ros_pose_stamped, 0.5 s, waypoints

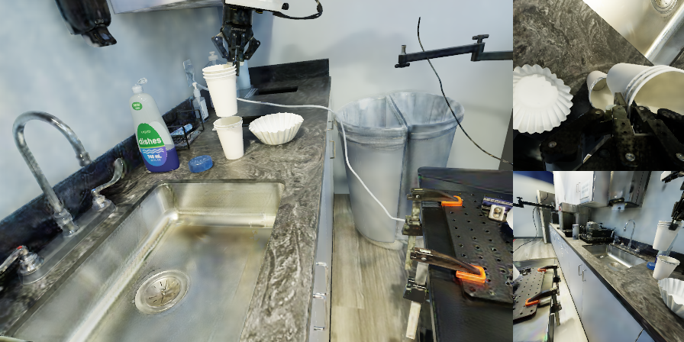R 659 -203 261, 17 18 -97, 69 68 25, 7. Camera 286 534 391, 39 -79 -47, -92 -36 -15
pose: {position: {x: 0.6595, y: -0.2027, z: 0.2612}, orientation: {x: 0.383, y: 0.915, z: 0.119, w: 0.045}}
gripper: {position: 0.0071}

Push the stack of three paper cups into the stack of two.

pose: {position: {x: 0.6812, y: -0.2373, z: 0.2481}, orientation: {x: 0.382, y: 0.918, z: 0.103, w: 0.041}}
gripper: {position: 0.0067}
